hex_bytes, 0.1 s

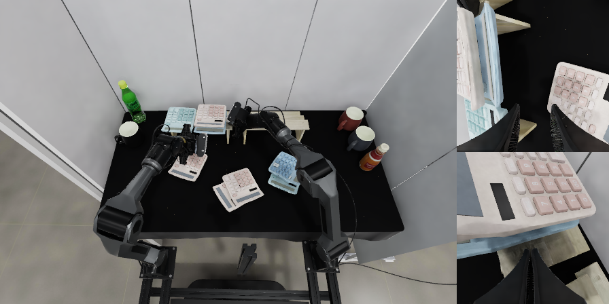R 6 853 634, -61 67 43, 40 -22 89, 0. L -142 812 503, 21 83 52, -13 55 -83, 27. Camera 985, -1 87 50, 100 1 0

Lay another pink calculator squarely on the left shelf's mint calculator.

800800800800800800FFF7E187080A8147CA824BB3
